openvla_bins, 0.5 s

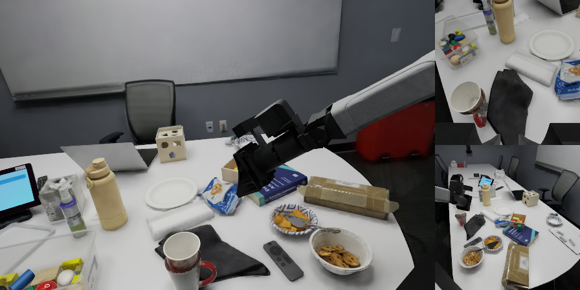R 64 116 651, -68 47 56, 49 -28 82, 25. Camera 620, -10 -91 -41

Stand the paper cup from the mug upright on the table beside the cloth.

91 152 129 125 111 127 87
